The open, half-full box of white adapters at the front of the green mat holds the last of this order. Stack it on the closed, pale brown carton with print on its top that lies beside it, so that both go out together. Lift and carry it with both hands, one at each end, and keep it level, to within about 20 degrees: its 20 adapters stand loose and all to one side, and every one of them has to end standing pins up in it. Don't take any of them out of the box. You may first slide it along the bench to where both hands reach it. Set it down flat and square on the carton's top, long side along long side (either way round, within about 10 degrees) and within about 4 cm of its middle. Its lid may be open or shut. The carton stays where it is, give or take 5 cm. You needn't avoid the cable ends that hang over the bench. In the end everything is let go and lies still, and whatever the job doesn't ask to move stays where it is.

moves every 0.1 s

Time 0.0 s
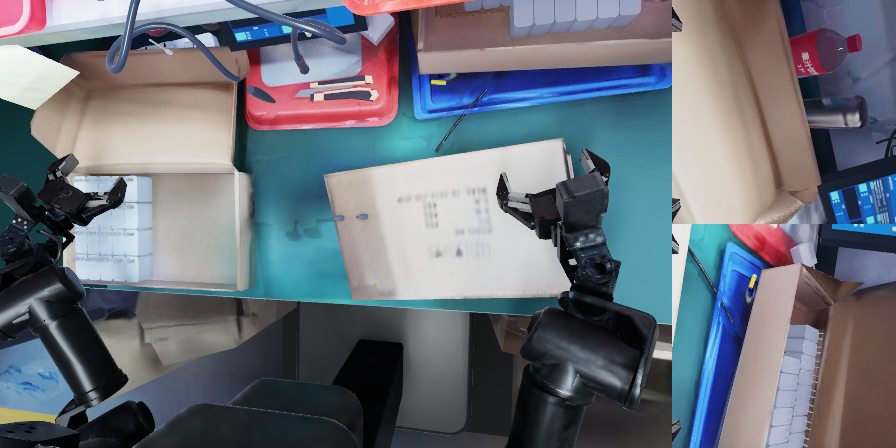C604 R529684269478557579596499528107e518645146 L340683273530556577592504461107e369647158

R494500498499502501492 L499500496501498500492
R489501497498504501492 L497501492503496499492
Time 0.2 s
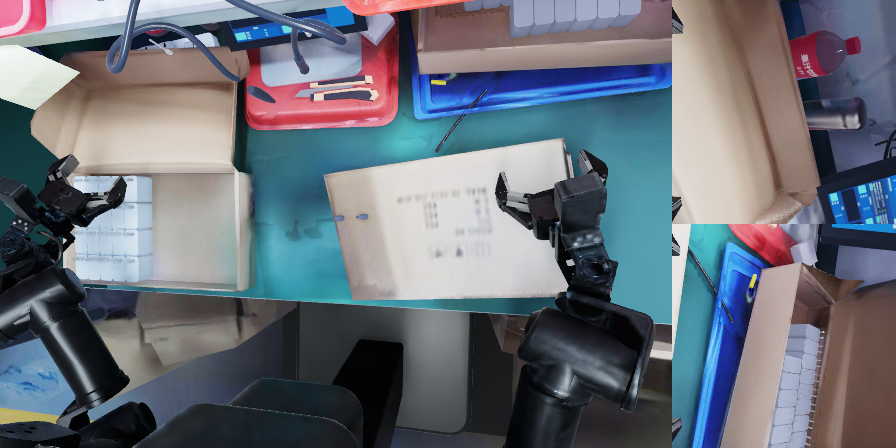C604 R528684269479558579597500526103e517645145 L339682272528555579593505463103e370648157

R474502492495507503486e493498493 L493503481506490498486
R462502488493511505490e486498492 L489504472509485497490e519492463
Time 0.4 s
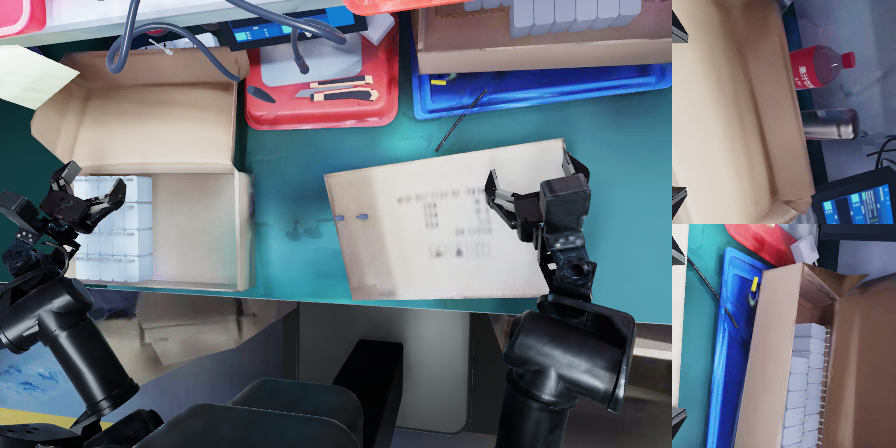C604 R523685267484561578598503518095e514645144 L338682269522549584596506472094e375647153

R449502483490513507486 L486506462510481496487e525488455
R441502481489515511490 L482509454509480498491
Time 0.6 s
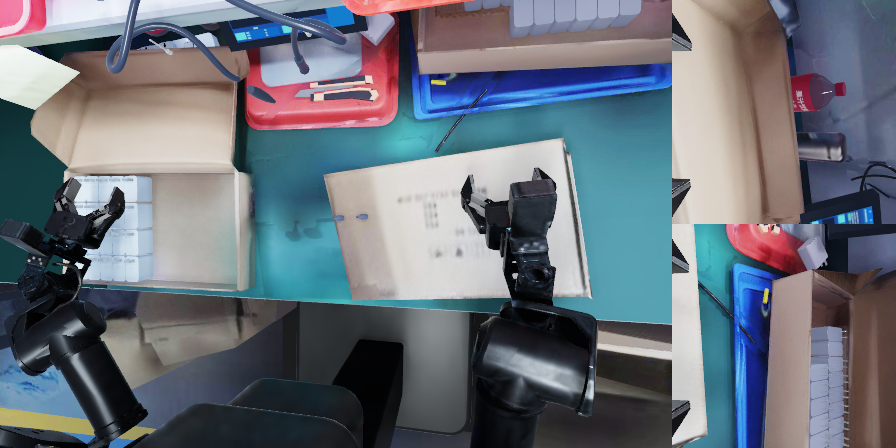C604 R513686262489567574599509506087e509645143 L335682261510541591599506486087e379644144

R443500484491514512486 L481508454507478498487
R452501483491512511491 L479509455504478499490e499470454
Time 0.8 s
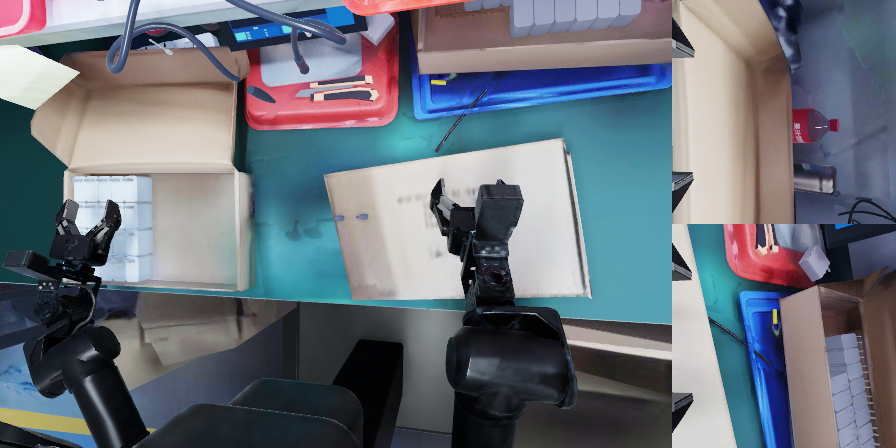C604 R504686260491570571599516497081e505645143 L331683255498536593600505500082e383642138

R458503482489511512486 L477508458496481499486e494472463
R461503481488510513490 L474509461490483497490
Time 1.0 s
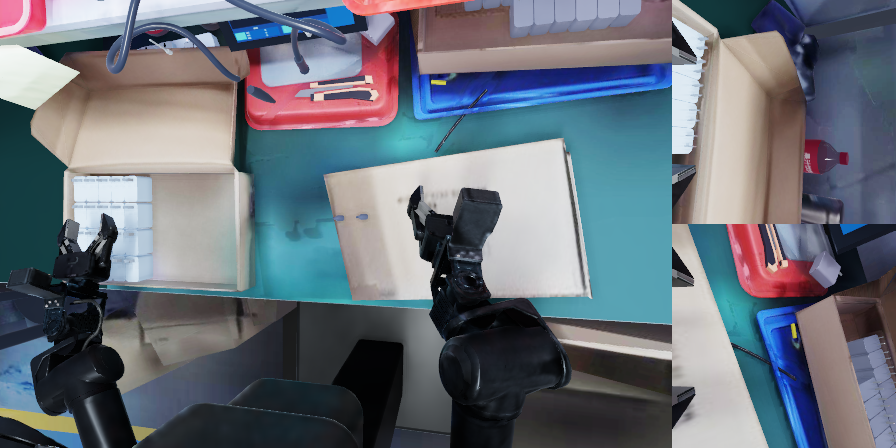C604 R493686254489576564595526485071e505645142 L325685244482539590598504518071e382635129

R466505481486507514486 L472502476485488496487
R468506481483504515491 L473503486480493494491e459484495
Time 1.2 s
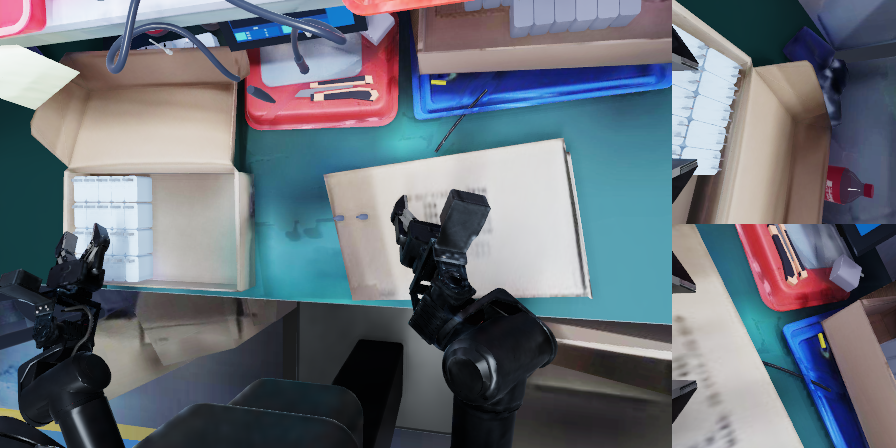C604 R485687249483582555591534477063e506646144 L319687239477552582596501526063e378633127

R476507484481497510486e507512529 L473496500479499495487e438485507
R480507487480491507490e508514539 L476500503477503494490
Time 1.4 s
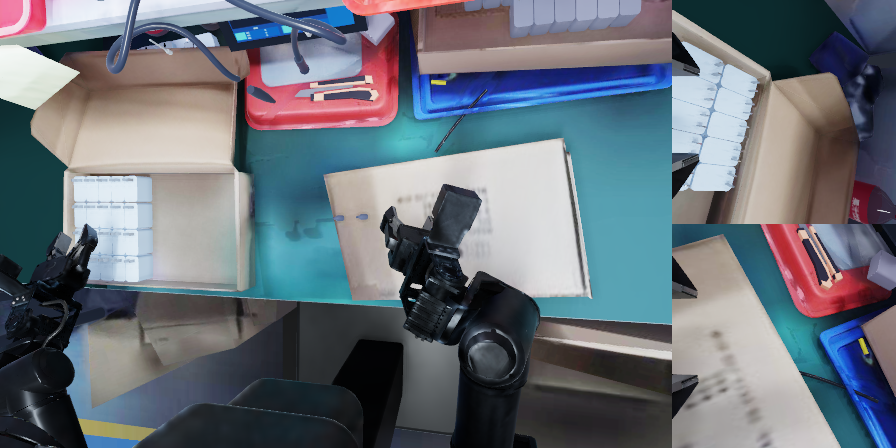C604 R480688245477587544590536475058e506647148 L316688238479563575596500527058e369630127

R474508491479486500486 L475500509476505493486
R464510493479481495491 L473500513475506493490
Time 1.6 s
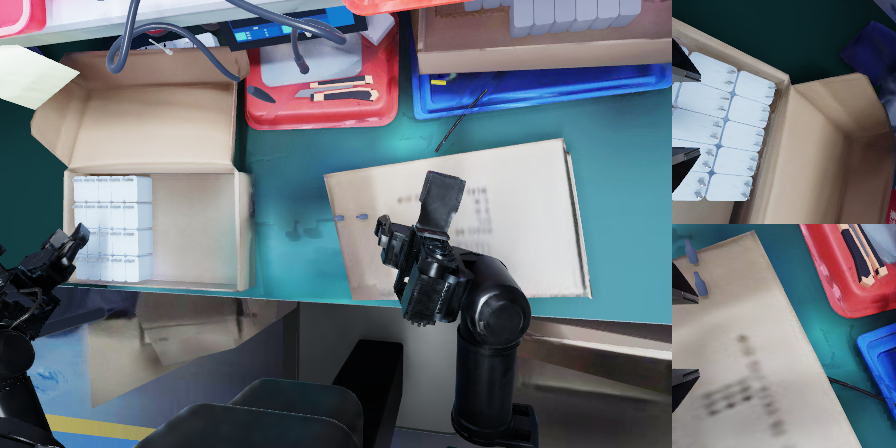C604 R477690241474593527592532476050e507650157 L312690238487577562597497524050e356629134

R455508495485481493486e606486572 L471502516473508495487
R465515487488482486490e591475585 L471506517472510495491
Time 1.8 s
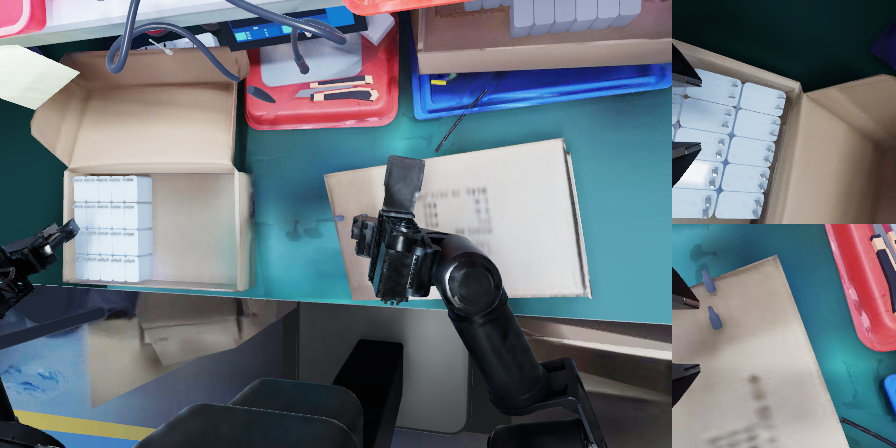C604 R464691240474596512595528485040e528648174 L305691240496591542598496517040e338624150

R462516487491485486494e550474590 L474509515474511498494
R459513494495488487500e516475590 L475512511476511501500
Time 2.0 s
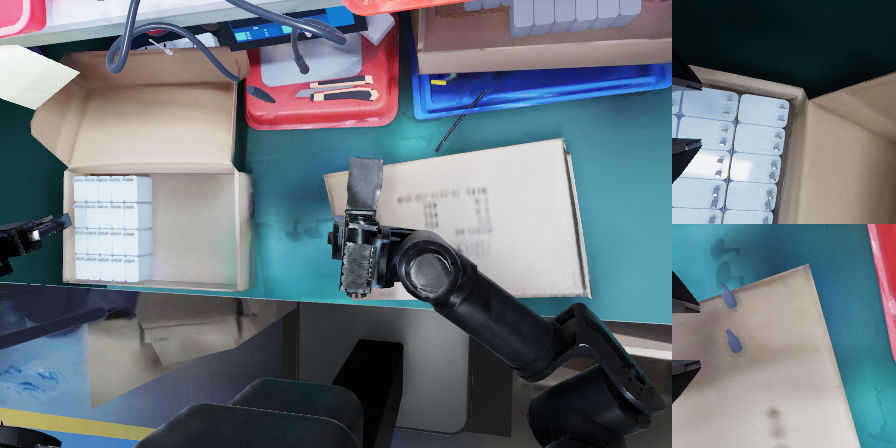C604 R458693237480598504597521490037e536644187 L301693243500596529599496512037e329618161

R453509498498491488500 L481512507480510502500
R449506500499492489500 L482510505484509503500e484468549
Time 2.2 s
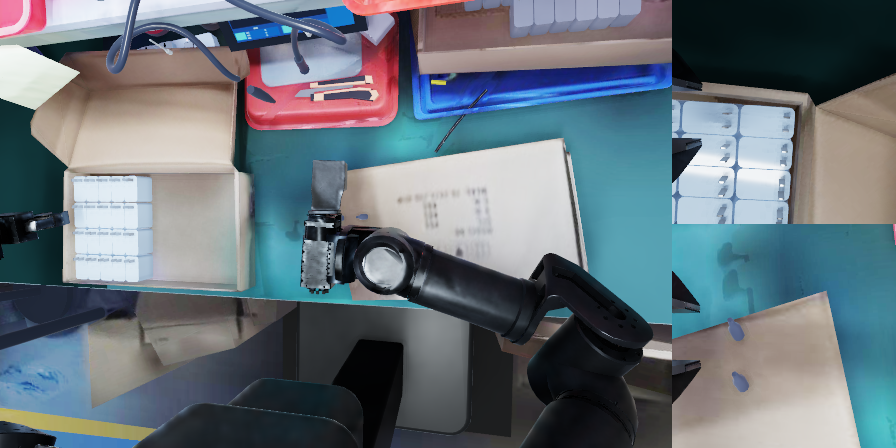C604 R446697234490599499599510495037e532640207 L297696244502599512600498503036e322609175

R450504500500494491500e459480566 L487508504489508503500e492478536
R455504503502496493500 L488505502492506504500
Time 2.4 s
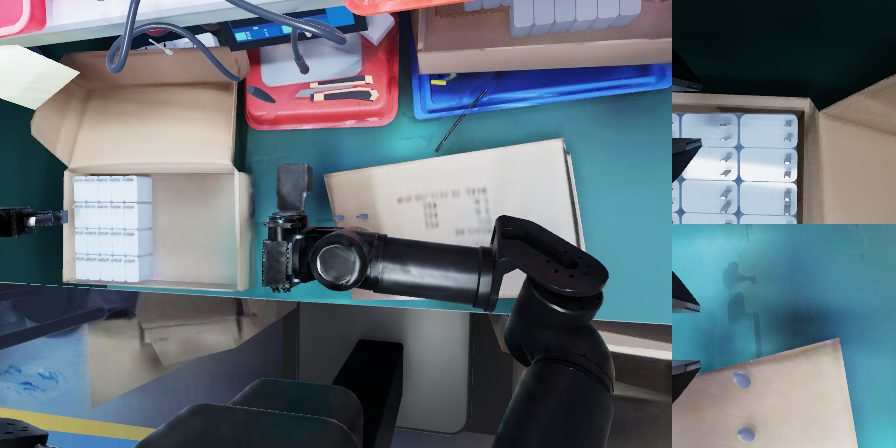C604 R436698233495600499600505498037e523637218 L294698244500600504600500498036e320605182

R468503502502497495500 L494504502495504503500
R479501500501498497500e477489521 L496502502497502501500
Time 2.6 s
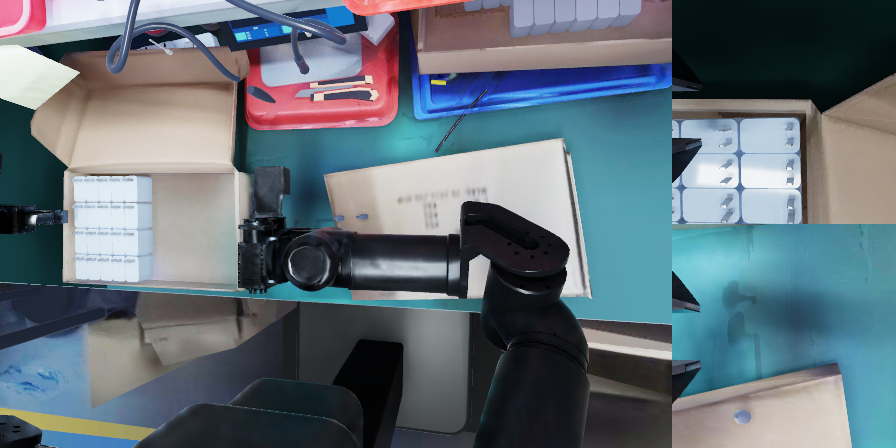C604 R431698233498600499600502500037e517635222 L293699244499600501600501496036e320605184

R491500502e490492513 L498500501
R498500503 L498499502
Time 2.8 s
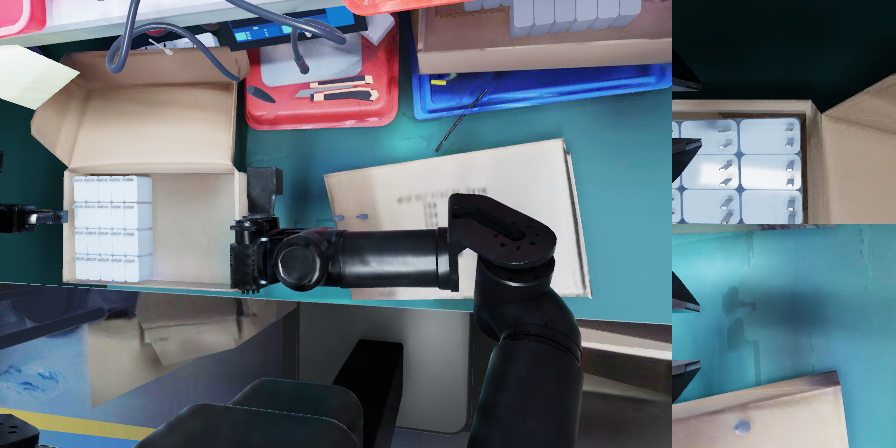C604 R428698233499600500600501500037e515634225 L293699244499600500600501495036e321605185

L499499501
hold
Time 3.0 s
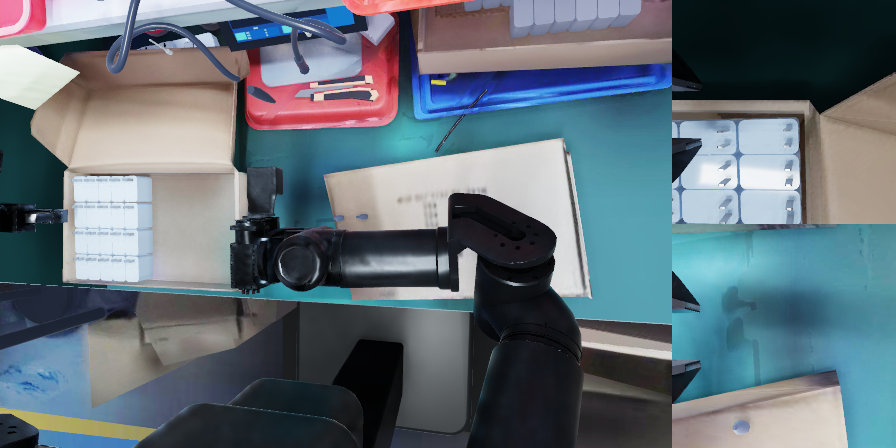C604 R428699233499600500600501501037e515633225 L293699245499600500600501495036e320605185

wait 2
L495502493500500501491
L491506486500500501491
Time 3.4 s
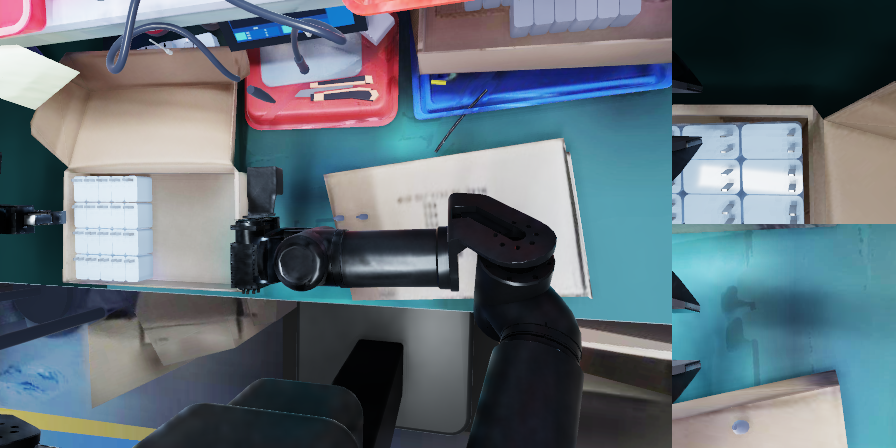C604 R429699233499600500600501501037e515633225 L292699243498600500600502495031e320605184

L493511488500500500488
L497515492500500500492
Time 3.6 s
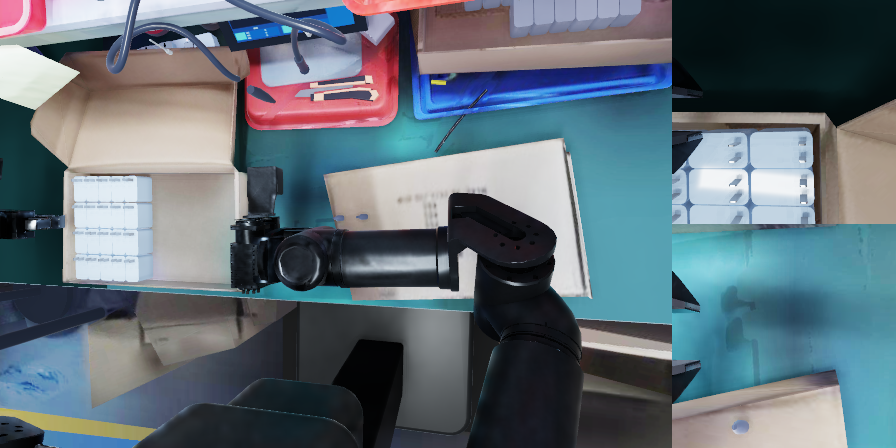C604 R429699233499600500600501500037e515633225 L290701241498600501600502495024e320605183

L500517496500500499490
L501518497499500499494
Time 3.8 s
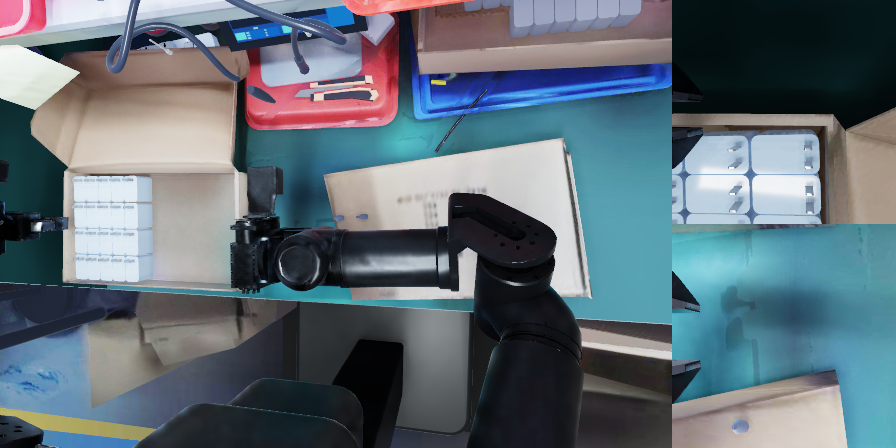C604 R429699233499600500600501500037e515633225 L290704240498600501600502495020e321606183

L502513500500500500493
L502509502500500500495
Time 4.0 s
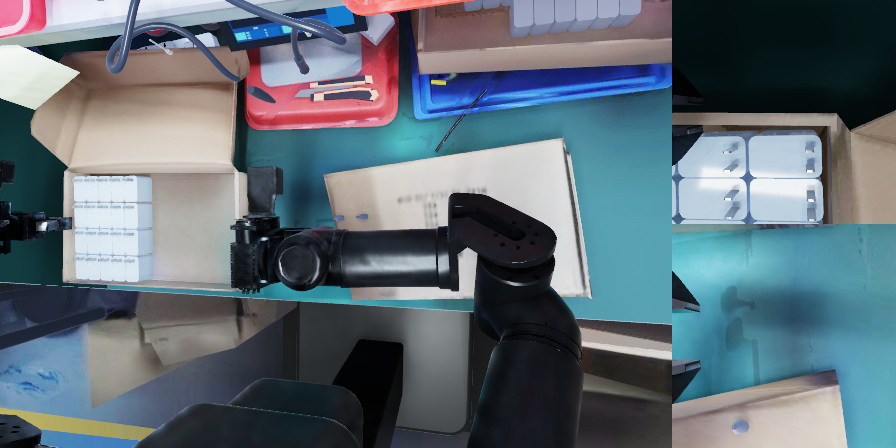C604 R429699233499600500600501500037e515633225 L290707240499600500600501495015e322608184

L501506501
L501504501
